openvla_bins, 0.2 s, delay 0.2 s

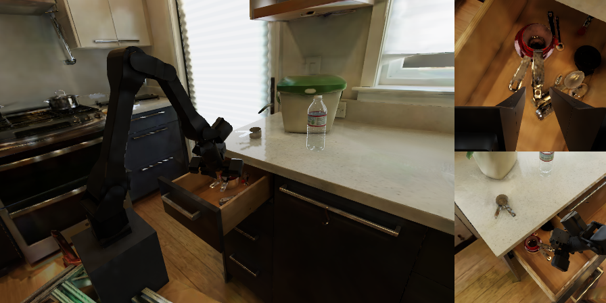R -25 95 811, 21 61 76, 95 5 -30, 32. Camera 351, -7 -91 -40

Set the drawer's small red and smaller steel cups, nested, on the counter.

132 135 139 128 128 128 99
